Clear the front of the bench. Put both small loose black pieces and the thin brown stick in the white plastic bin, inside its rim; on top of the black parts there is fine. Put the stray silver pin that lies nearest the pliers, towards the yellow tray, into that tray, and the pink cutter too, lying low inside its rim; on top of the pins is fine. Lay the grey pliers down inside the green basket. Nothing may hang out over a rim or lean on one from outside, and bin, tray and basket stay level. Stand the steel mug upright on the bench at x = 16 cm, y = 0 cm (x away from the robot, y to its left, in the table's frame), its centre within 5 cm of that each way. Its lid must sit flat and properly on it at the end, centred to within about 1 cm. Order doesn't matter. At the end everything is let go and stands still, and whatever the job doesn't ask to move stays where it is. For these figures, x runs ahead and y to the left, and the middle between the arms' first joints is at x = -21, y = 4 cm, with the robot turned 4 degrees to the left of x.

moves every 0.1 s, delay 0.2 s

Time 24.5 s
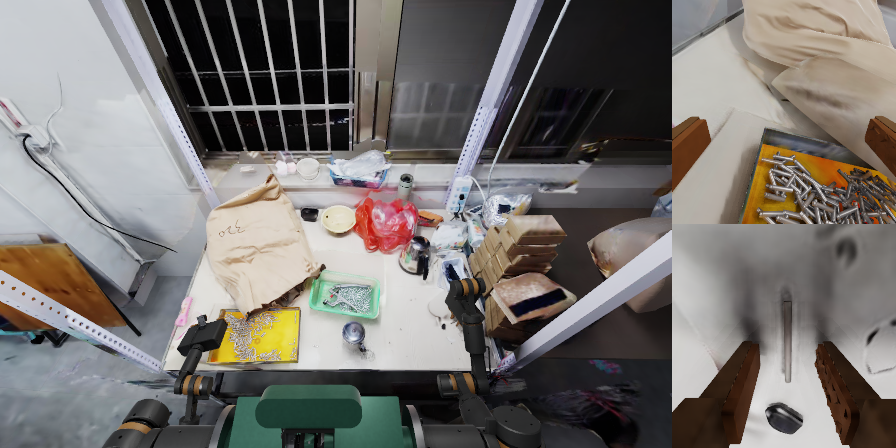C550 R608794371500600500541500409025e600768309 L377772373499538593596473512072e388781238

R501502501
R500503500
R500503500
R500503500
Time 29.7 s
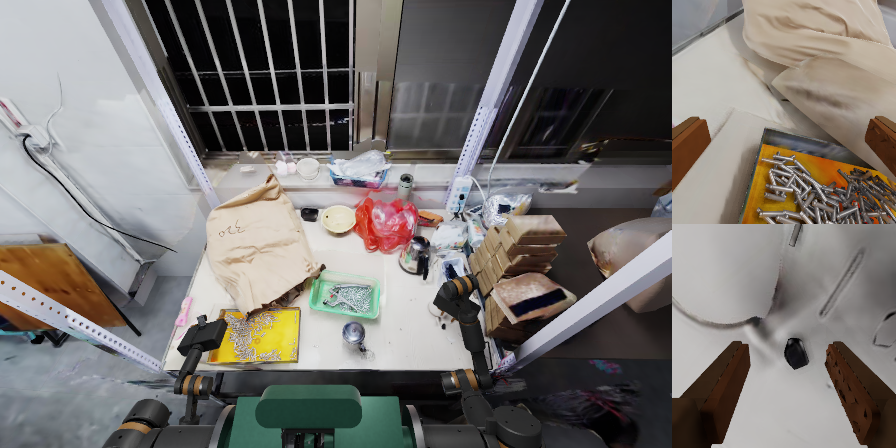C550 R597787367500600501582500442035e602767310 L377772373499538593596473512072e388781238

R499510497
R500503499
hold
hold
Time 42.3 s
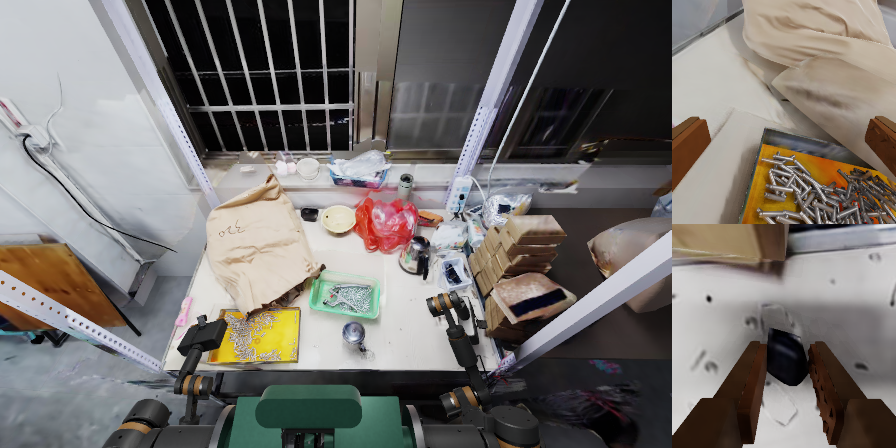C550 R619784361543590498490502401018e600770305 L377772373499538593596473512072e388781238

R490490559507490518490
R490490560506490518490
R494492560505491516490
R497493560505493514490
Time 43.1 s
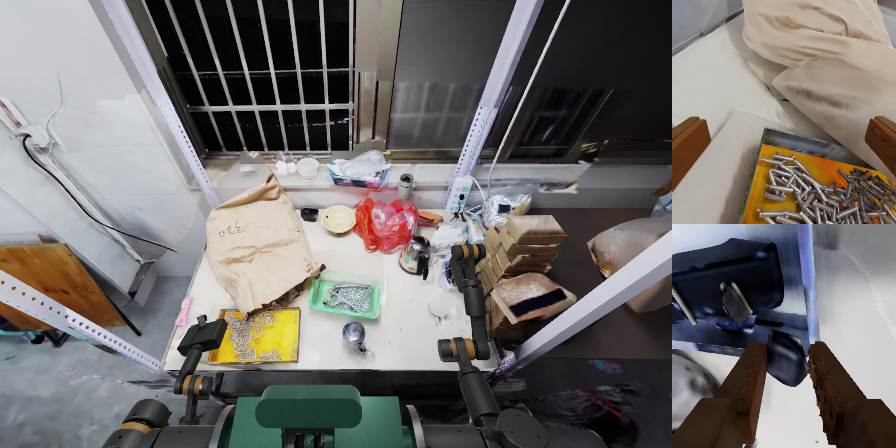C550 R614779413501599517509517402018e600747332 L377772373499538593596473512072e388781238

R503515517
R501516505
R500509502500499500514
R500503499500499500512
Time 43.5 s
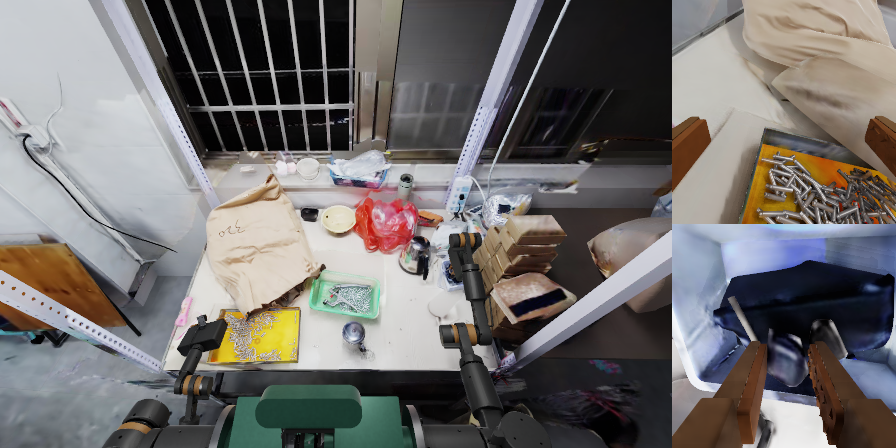C550 R616785422501599517509517402018e601739338 L377772373499538593596473512072e388781238

R500501499500500500507
hold
hold
hold
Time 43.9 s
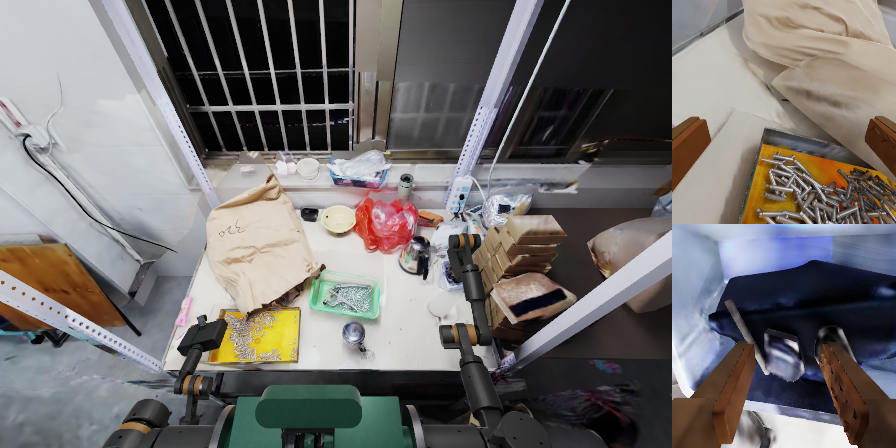C550 R616785422501599517510517402029e601739337 L377772373499538593596473512072e388781238

R500488495 L505501493496502498490
R499476490 L510501486492505495490
R496477469 L519500481487508492478
R493482448 L527500476483511490481
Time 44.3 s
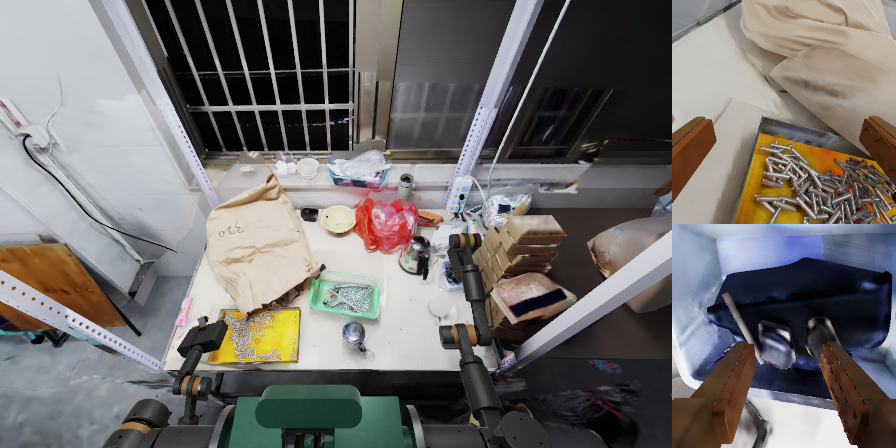C550 R615781420501599517510517402029e601742335 L380773369504544590595470511064e385781241

R493489448 L536499479482512489485
R493491454 L541501482480512489492
R495494467 L542500488481513489492
R497496478 L543500492481513489494
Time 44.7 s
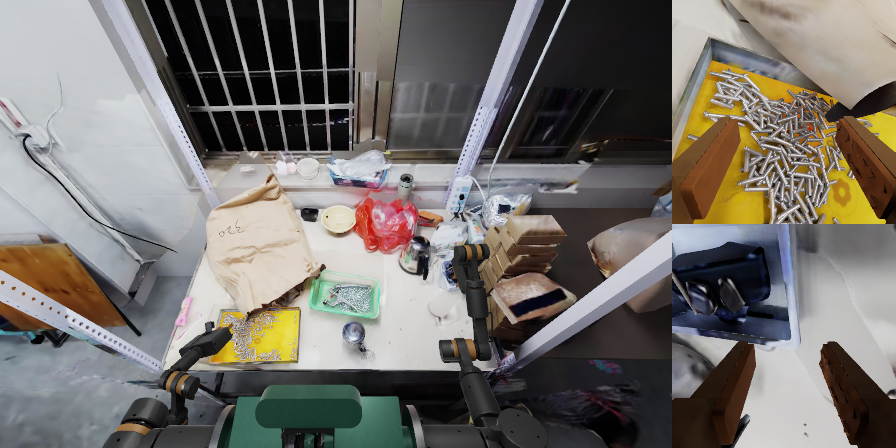C550 R612773398501599517510517402029e601751329 L395775359528567569590456506042e377783255

R499498490 L542501494481512489492
R500500498 L541500495481512489494
L543501496483498497495
L547502497485486506500
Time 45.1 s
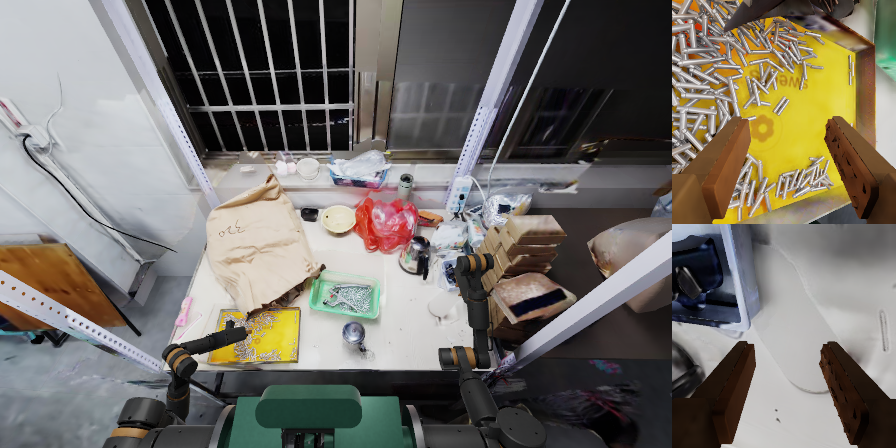C550 R612772392501598517510517402029e601755325 L415776354552576538581442505033e378782277

L559501494485485508500
L560501495485483509500
L559501496486482509500
L556502497486482510500
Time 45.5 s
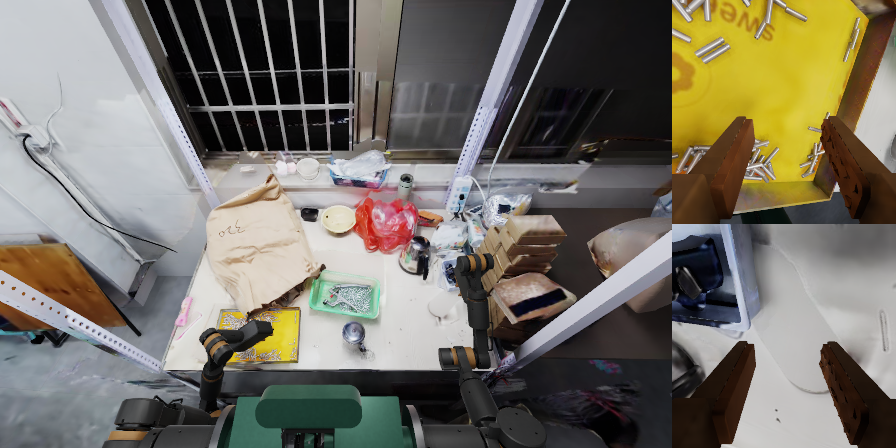C550 R612772392501598517510517402029e601755325 L436779352532590528582459540030e399778291

L555501496485482510495
L554501496485482510495
L549504497485482509500
L544507497485482509500
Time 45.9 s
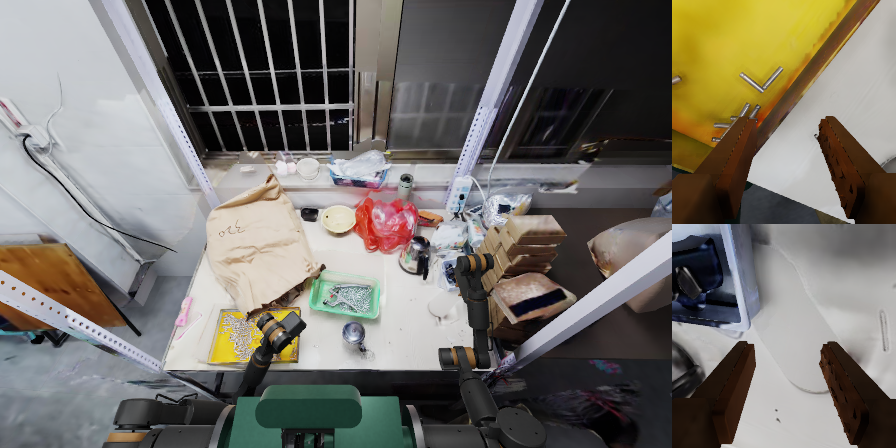C550 R612772392501599517510517402029e601755325 L459780350510599513570484569027e425768296

L529519497491490506500
Re505499499 L517529498498498501500
Re506499499 L506527499
L501520499
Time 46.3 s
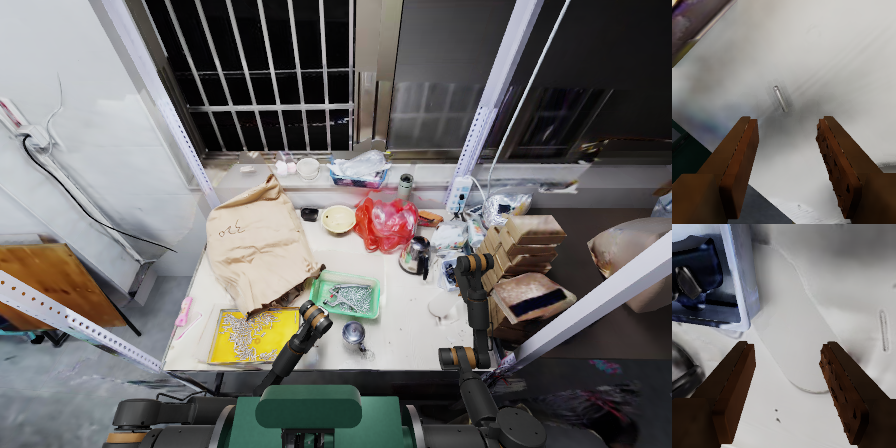C550 R611773393501599517510517402029e601755325 L473788349501600500558499581026e439760296

L499510499
L499502499
hold
hold
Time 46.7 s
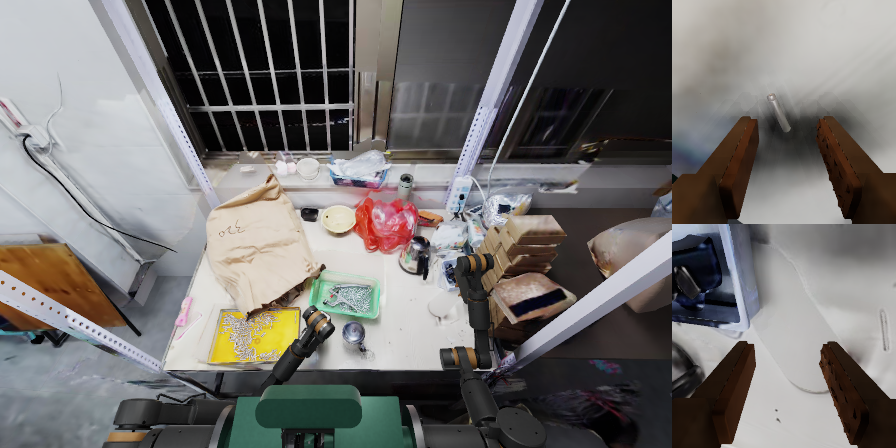C550 R611773392501599517510517402029e602755325 L473793349500600500558500581026e437762294

hold
hold
L499501500499499500500
L498502500
hold
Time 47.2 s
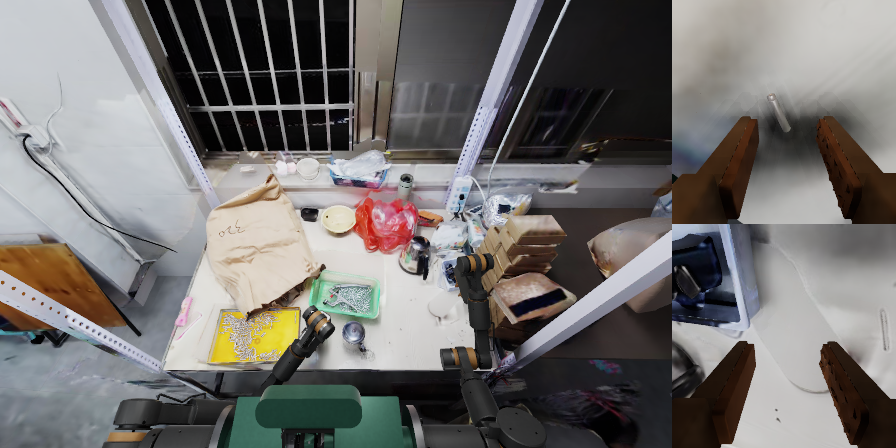C550 R611773392501599517510517402029e602755325 L473793349500600499558500582026e437762294

L499502499500499501500
L498503499
L498503500
L498502500500499500500
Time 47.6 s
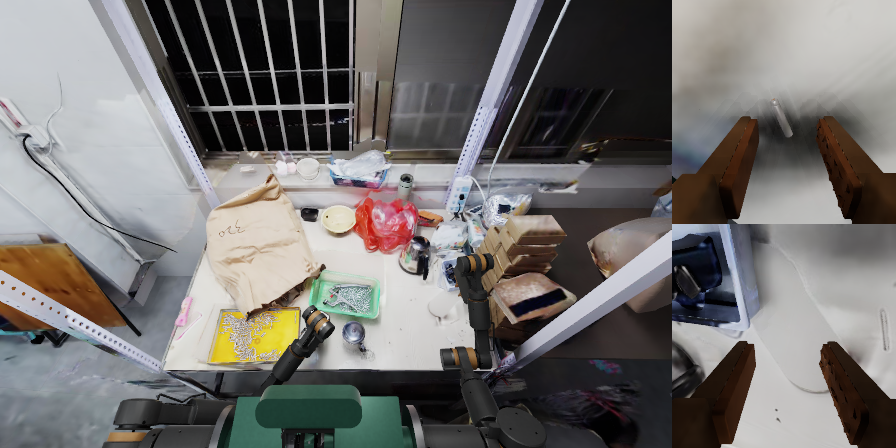C550 R611773392501599517510517402029e602755325 L473794349500600499557501582026e437763294

L498502500
L499503499
L499503499
L499503500
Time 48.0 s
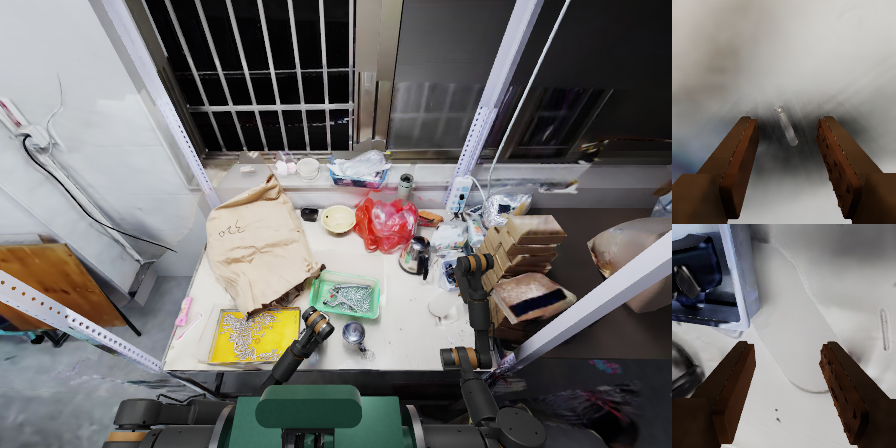C550 R611773392501599517510517402029e602755325 L472795348499600499556501583026e437763293

L500503500
L500503500
L499503500
L500500500
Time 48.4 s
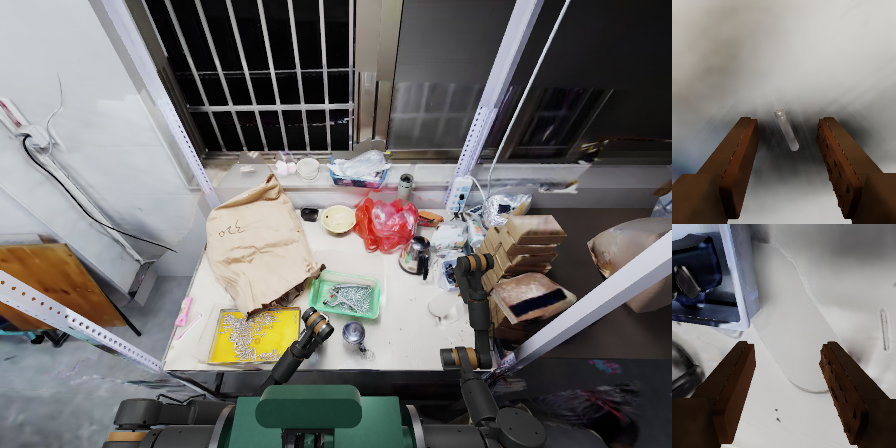C550 R611773392501599517510517402029e602755325 L472795349500600500556500583026e436764293

L500500500
L499500500
L499499499
hold
L500500500500500500475
L500500500500500500475
L499501500500500500484
hold
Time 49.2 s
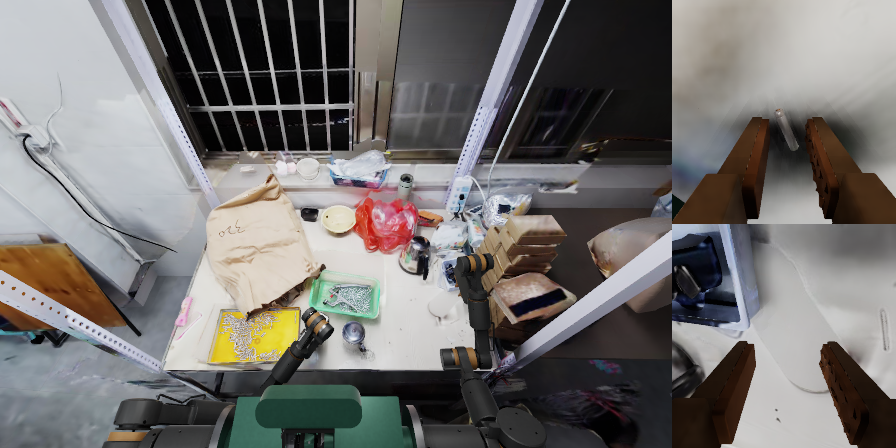C550 R611773392501599517510517402029e602755325 L472795349500600500556500583005e436764293

hold
hold
L500487500
L500473500
L482469506
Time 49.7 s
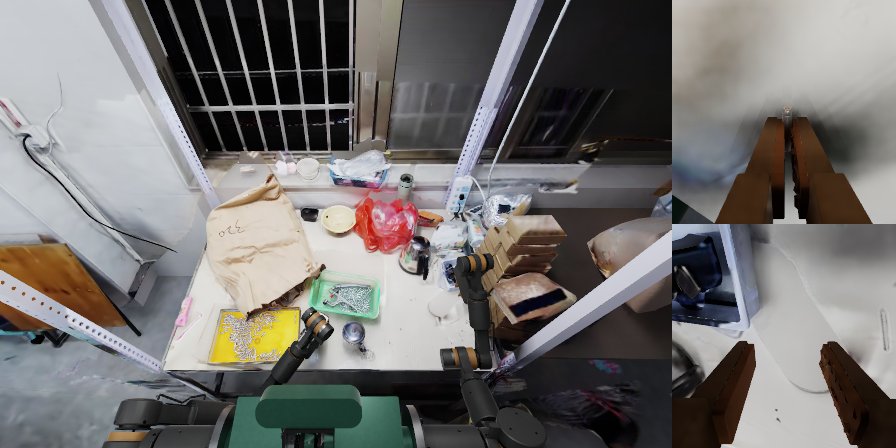C550 R611773392501599517510517402029e602755325 L471795348499600499556502583003e436763294

L462470510
L451485513
L446497515
L458512511500500500498
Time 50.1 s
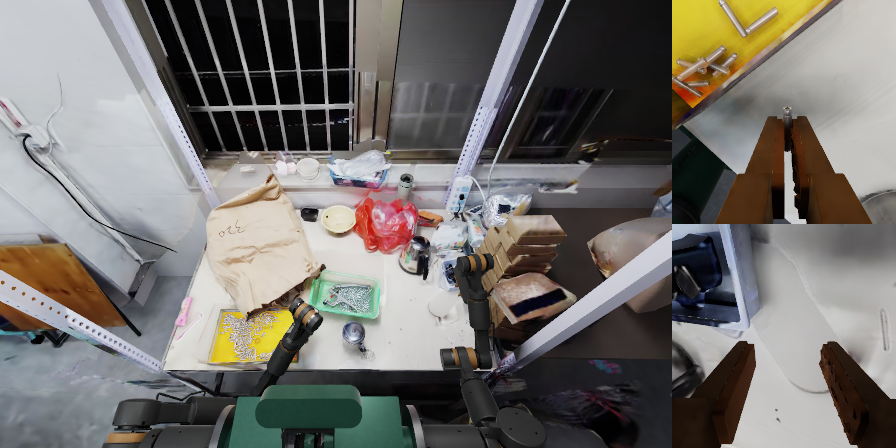C550 R611773392501599517510517402029e602755325 L458783352500600500556500583003e434762298

L473523507
L486524503
L496521500
L500511499499500500514
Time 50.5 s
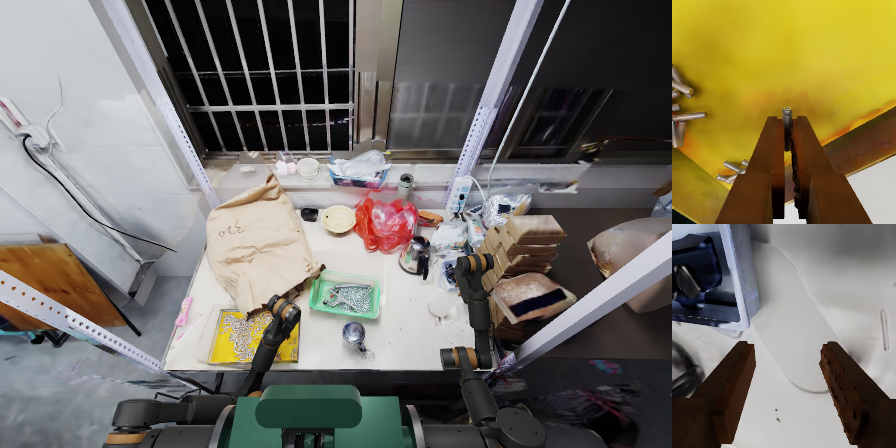C550 R611773392501599517510517402029e602755325 L444790355499600500556500583003e426767299

L500503499499500500512
L500501500500500500506
hold
hold
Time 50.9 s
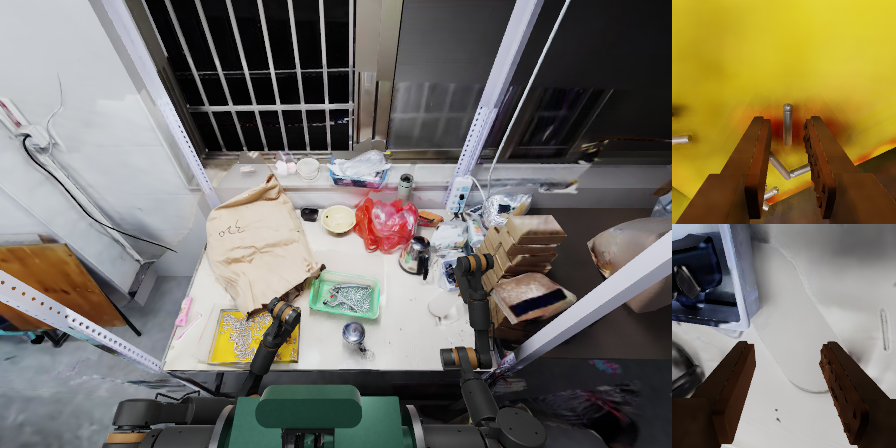C550 R611773392501599517510517402029e602755325 L445793355500600499556501583015e425768298

hold
L499488500502502502500
L499477500504504503500
L484471500507508506506
L468468499510512510506
L453483498510511510512
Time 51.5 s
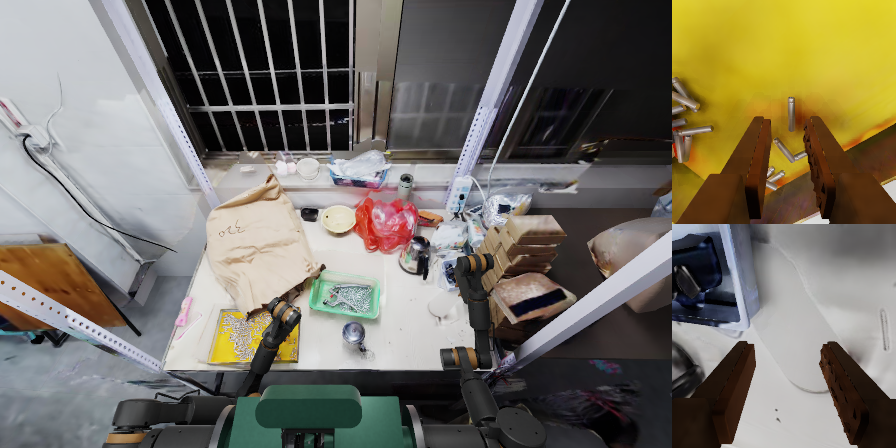C550 R611773392501599517510517402029e602755325 L442785354495600505562500578018e422769300

L443498496509510509510
L439501495509510509514
L440501496509511510511
L445501498503515505512
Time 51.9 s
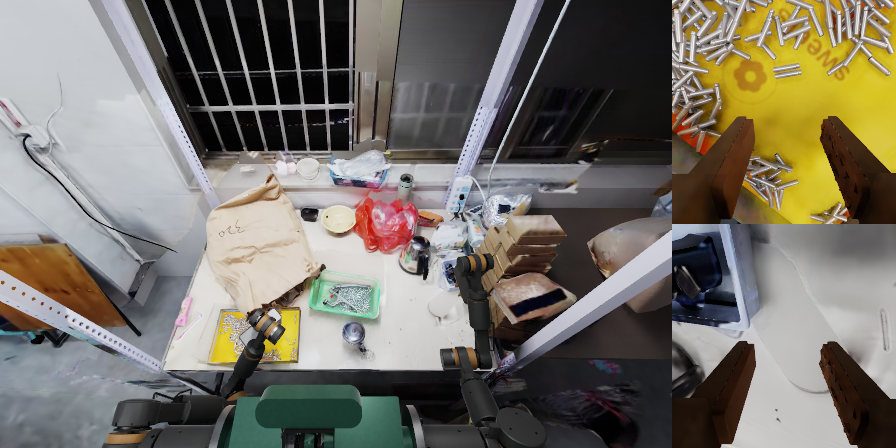C550 R611773392501599517510517402029e602755325 L419780353483596522575498566037e406773302

L451500498496518501508e459504497
L453499500491520498510e467498504
L456499501488522496507
L456497502488521496509
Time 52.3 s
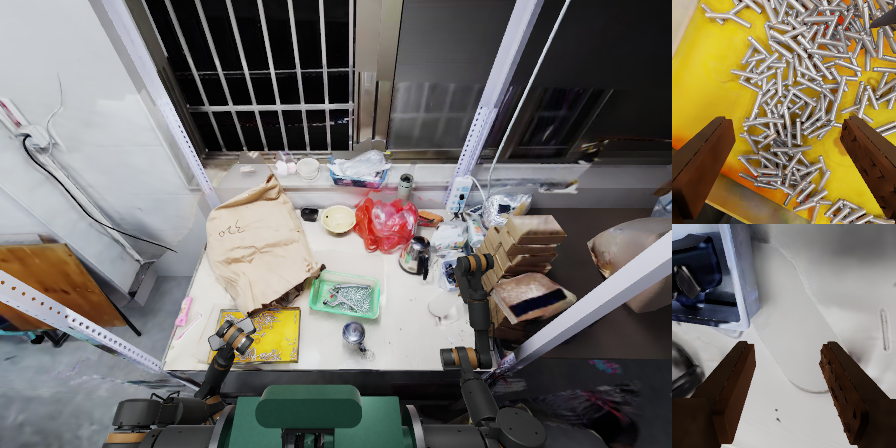C550 R611773392501599517510517402029e602755325 L397781352487597522591503542053e385776302

L455496502488520496506
L462496503490516497507
L469497503492514497505
L479498502494511498500
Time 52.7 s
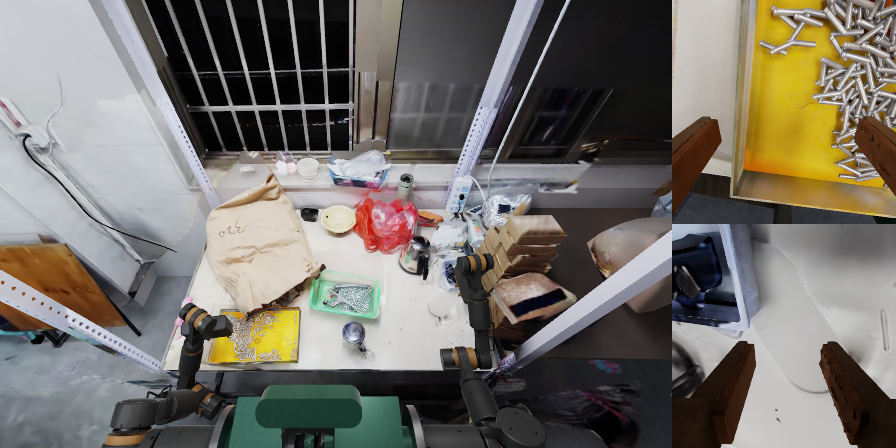C550 R611773392501599517510517402029e602755325 L379780353498600506599502511064e372772306

L485498502496506499500
L493499501498503500500e486495502
L498500500e491498500
hold
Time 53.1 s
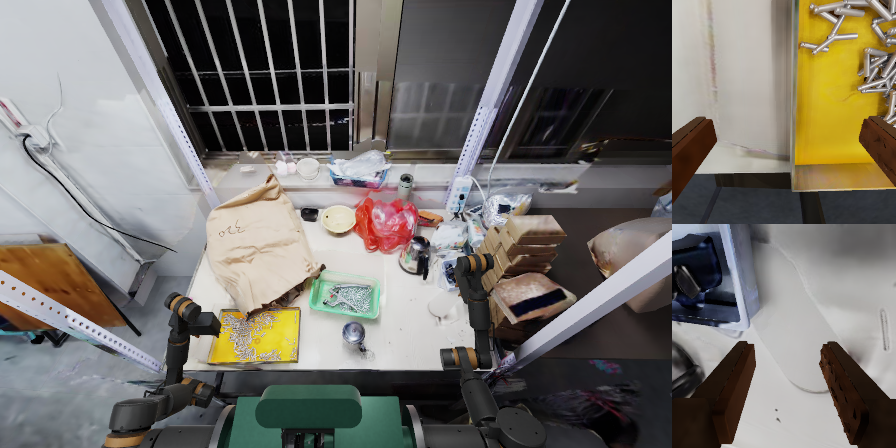C550 R611773392501599517510517402029e602755325 L373779353501600499600499499066e366769308

hold
hold
L497500504e500499502
L490499515501498500500e501496507
L481498527502496500500e502492512
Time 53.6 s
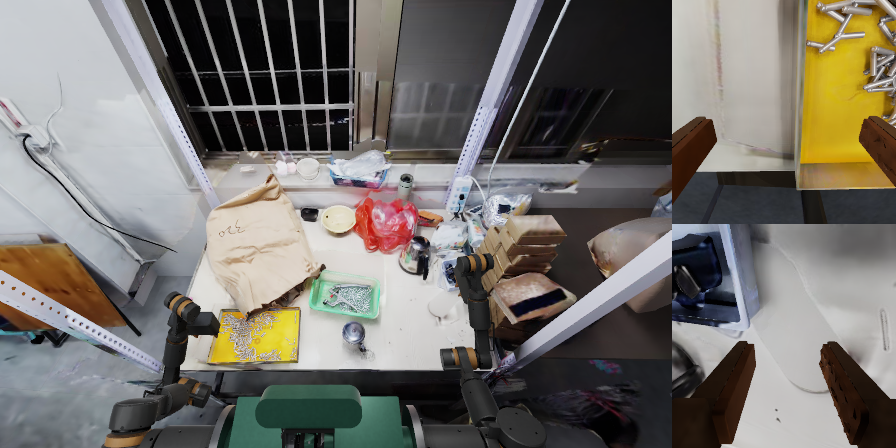C550 R611773392501599517510517402029e602755325 L372779354500600499600500499066e364768309

L472497535502495501500e502488517
L464497539502495501500e503485521
L459498538501496500500e504483522
L456500534500497500500e504481523
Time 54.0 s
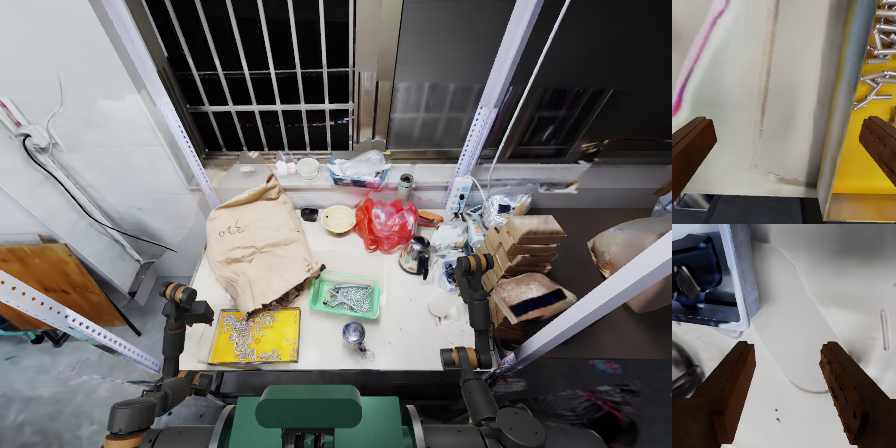C550 R611773392501599517510517402029e602755325 L360779368499600502600501505066e365764315

L458501528e504481522
L463503520498499499500e504482520
L471505515498500499500e504483517
L480505510499501499500e503487512
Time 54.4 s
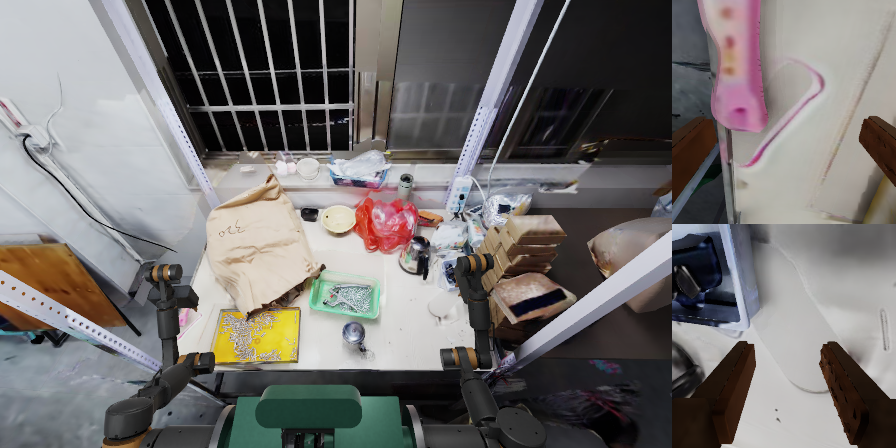C550 R611773392501599517510517402029e602755325 L342780380499600501600501507066e366757324

L489503505e502492507
L496501502e501496504
hold
hold
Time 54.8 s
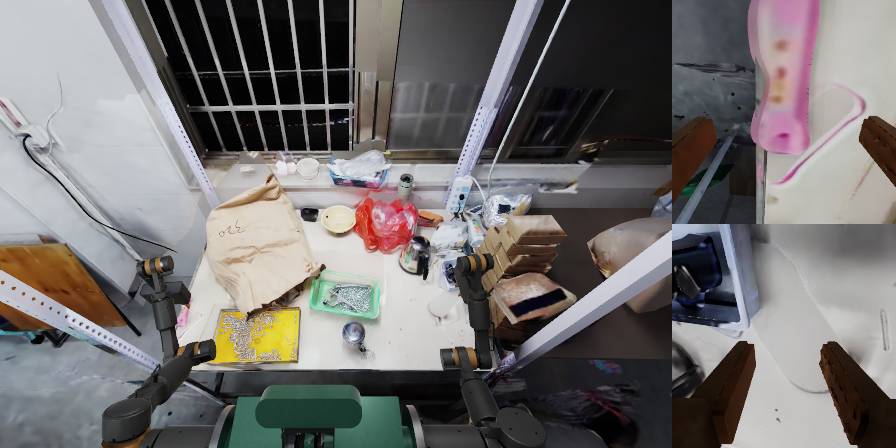C550 R611773392501599517510517402029e602755325 L336781383500600500600500506066e367753327

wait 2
L498510502499501499500
L496521504
L496523502
L498522500
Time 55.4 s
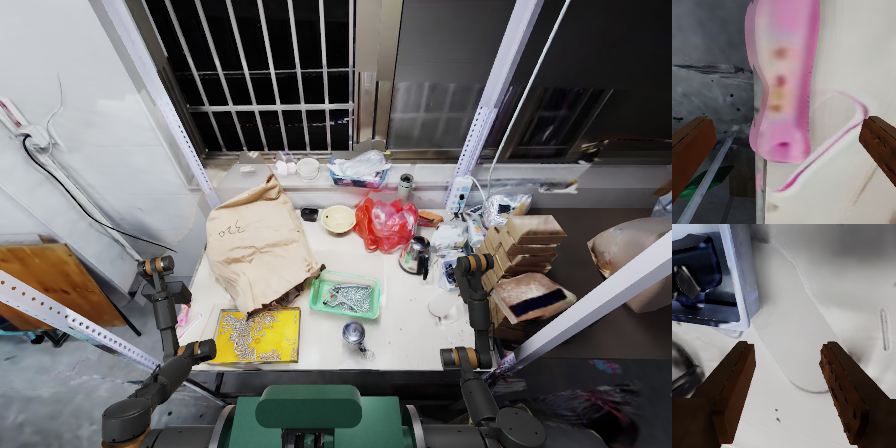C550 R611773392501599517510517402029e602755325 L336785385501600500600499505066e368754327

L500520499
L500518499
L500511499499500500460
L500503499499500500460
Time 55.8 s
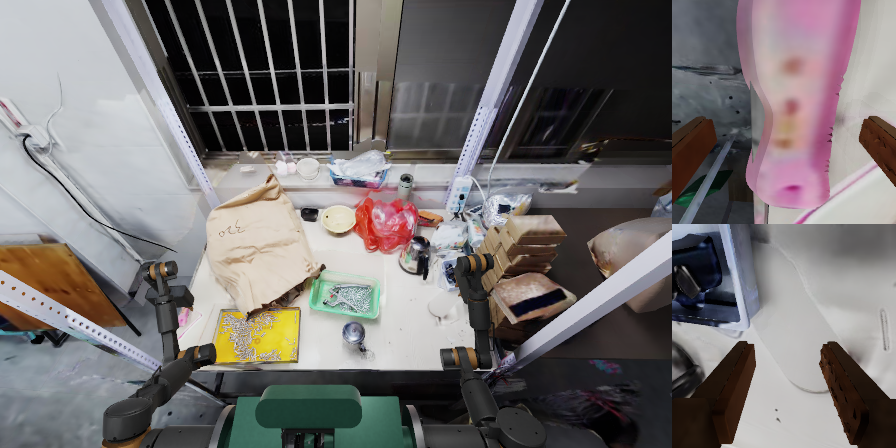C550 R611773392501599517510517402029e602755325 L334794385500600499600500505066e367756325

L500500500500500500460
L500500500500500500460
L500500500500500500460
L500500500500500500460
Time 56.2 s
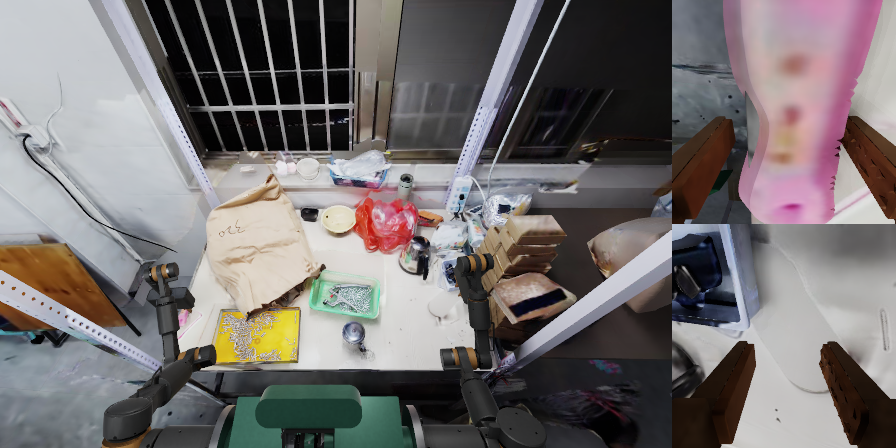C550 R611773392501599517510517402029e602755325 L335795384500600499600500505049e367757324

L500488500
L500476500
L512467494
L523463486
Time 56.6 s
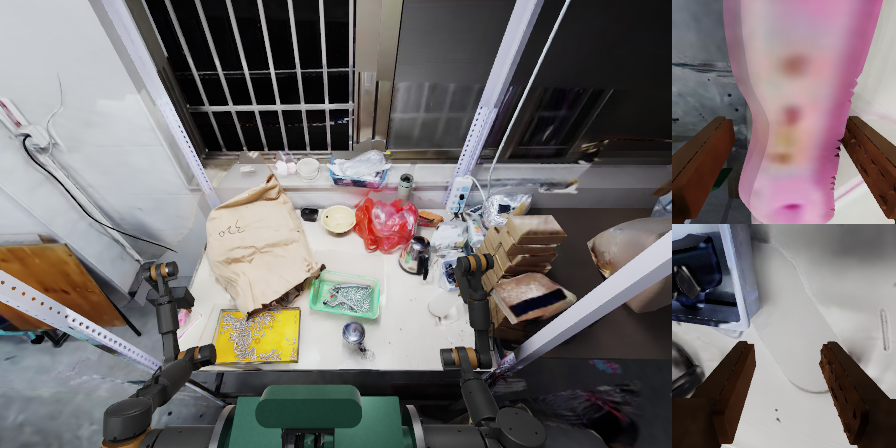C550 R611773392501599517510517402029e602755325 L335791384501600498600499505049e369756325

L538479477
L550496470
L555502468
L554502467
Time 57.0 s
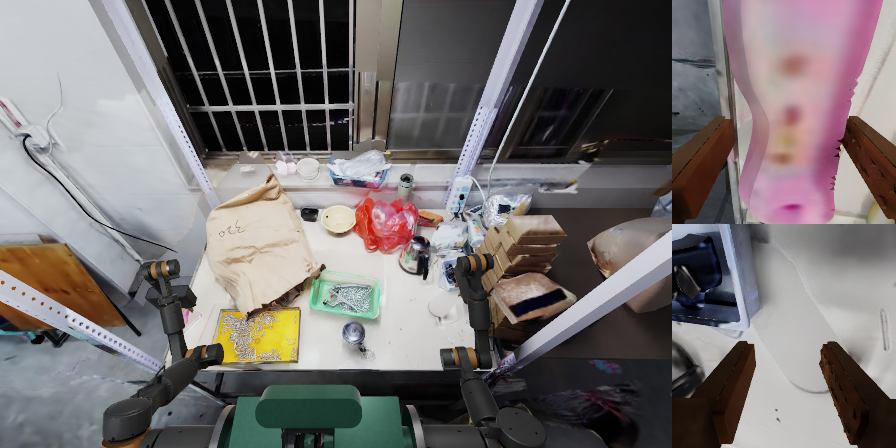C550 R611773392501599517510517402029e602755325 L350780374500600499600500505049e378758324

L554502466
L554502466
L554501467
L554501467
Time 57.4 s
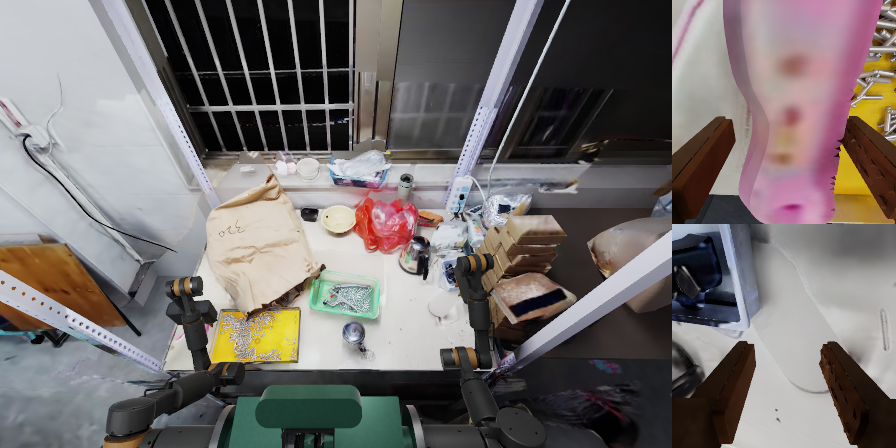C550 R611773392501599517510517402029e602755325 L373780360500600499600500506049e395766315

L555501471
L557501475
L560501484e551497473
L563501492500501500490e553491474
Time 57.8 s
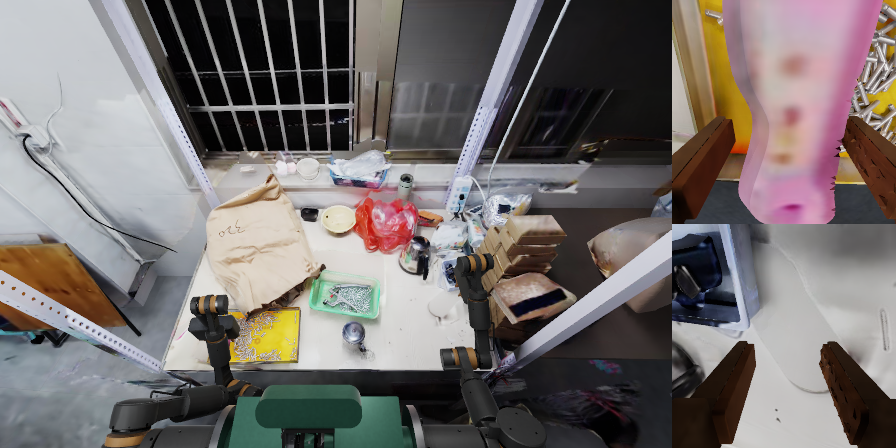C550 R611773392501599517510517402029e602755325 L396780347500600499600500506049e413769304

L563501504
L560501514
L553502517
L548504518
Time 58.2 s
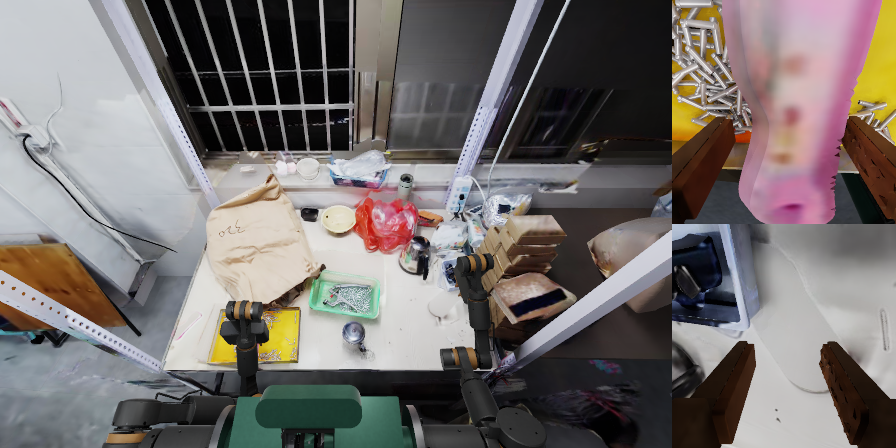C550 R611773392501599517510517402029e602755325 L423781348499600499600501505049e431765296

L532515512
L516525506
L506524501
L501519499
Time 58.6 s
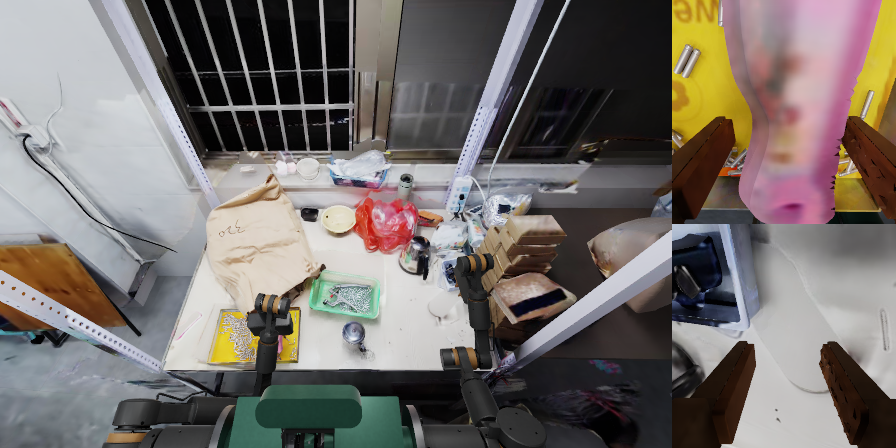C550 R611773392501599517510517402029e602755325 L438787354500600500600500505049e438761294

L500510499500500500514
L500503499500500500513
L500501500500500500510
hold
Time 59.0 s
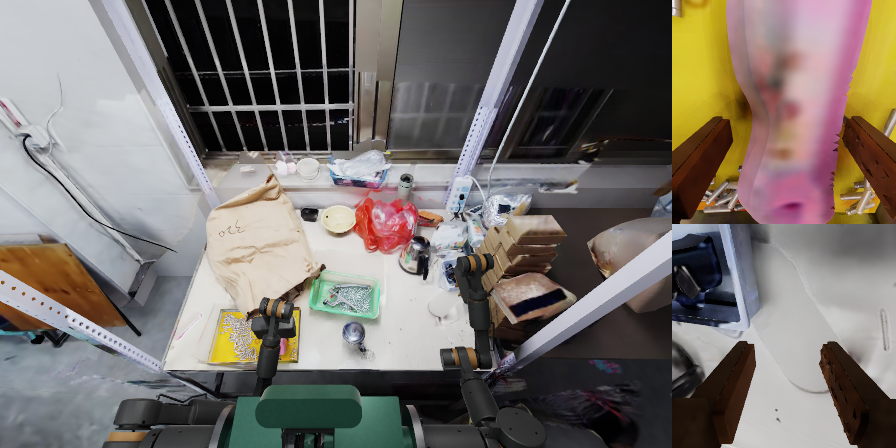C550 R611773392501599517510517402029e602755325 L438792354500600499600500505061e438763291

hold
hold
L500488498502500500500
L500476497504500501500
L500470494512500501500
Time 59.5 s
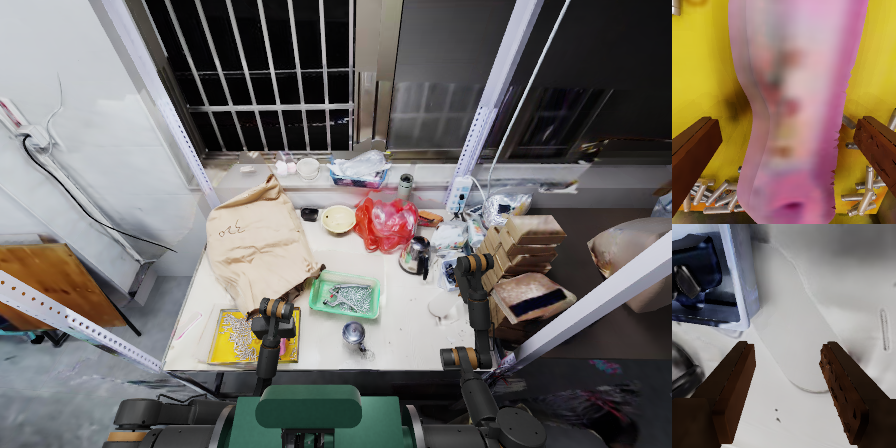C550 R611773392501599517510517402029e602755325 L437790353500600500600500505061e438764290

L499467490519501500500
L500476490515501500500
L501485493510500501500
L500493497505500500500
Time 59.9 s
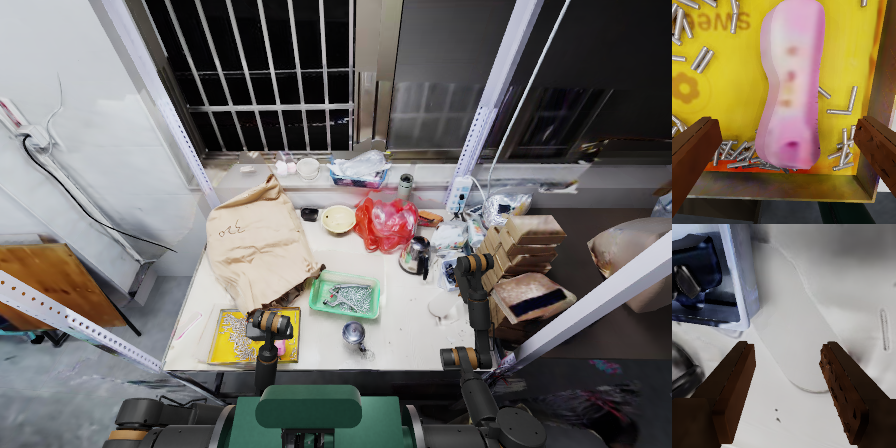C550 R611773392501599517510517402029e602755325 L437777350499598521600500505061e437765287

hold
hold
hold
hold
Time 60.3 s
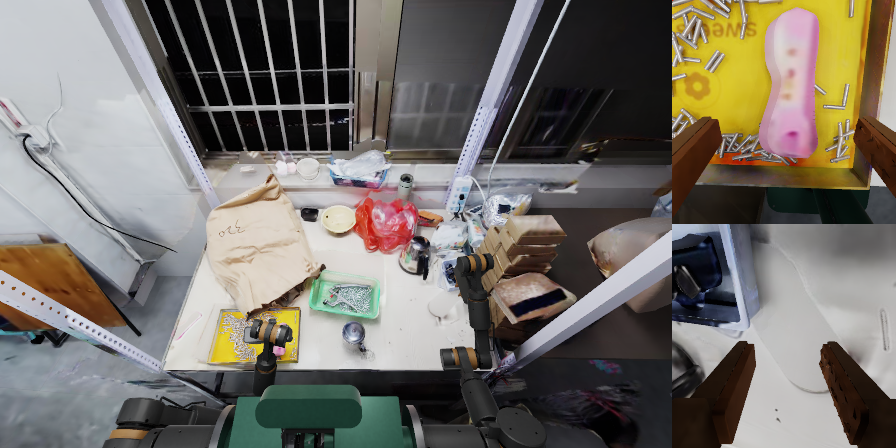C550 R611773392501599517510517402029e602755325 L437775350498597525600500505061e436767285

hold
hold
hold
hold
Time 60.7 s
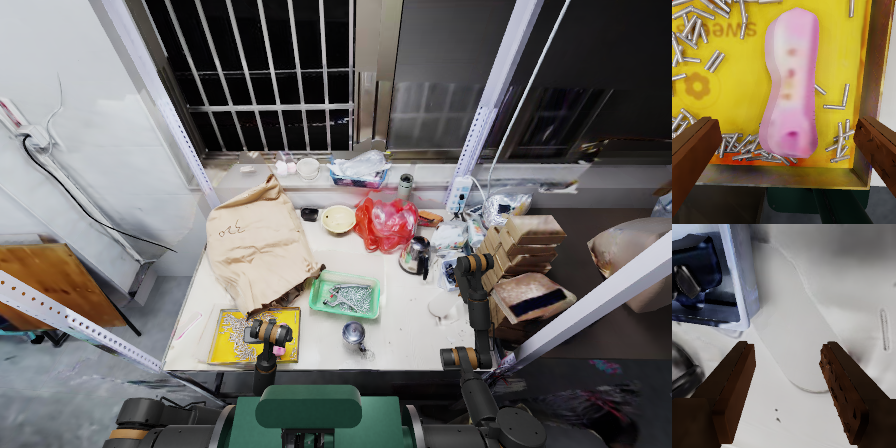C550 R611773392501599517510517402029e602755325 L437775350498597525600500505061e436767285

hold
hold
hold
hold
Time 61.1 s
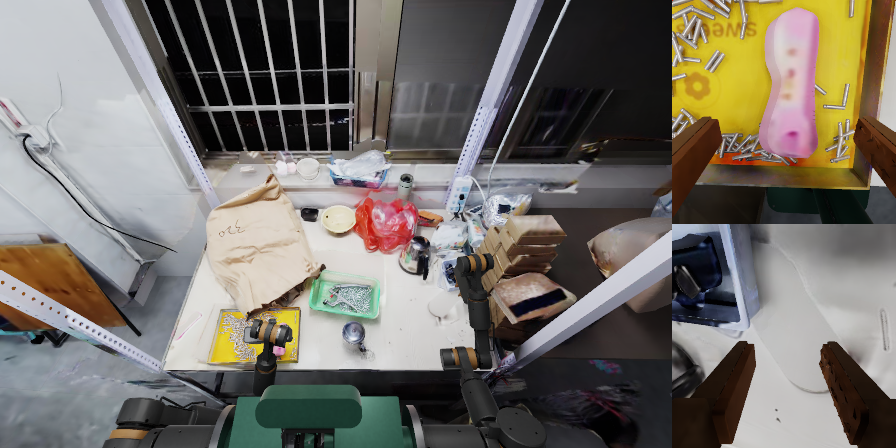C550 R611773392501599517510517402029e602755325 L437775350498597525600500505061e436767285

hold
hold
hold
hold
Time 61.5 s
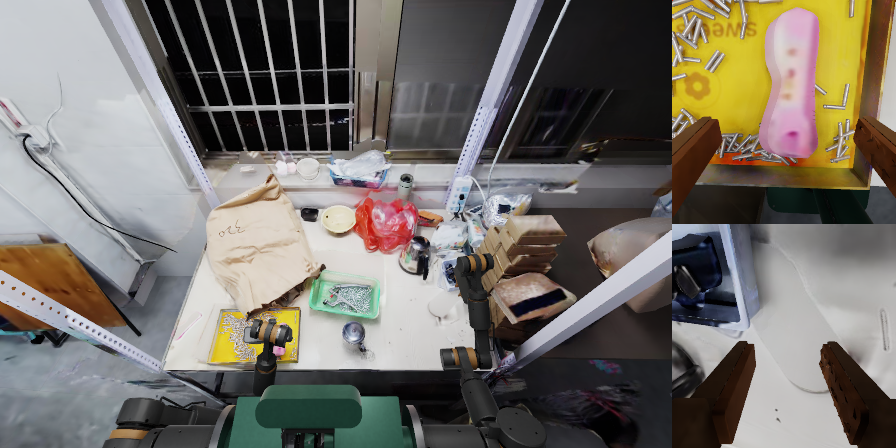C550 R611773392501599517510517402029e602755325 L437775350498597525600500505061e436767285

done
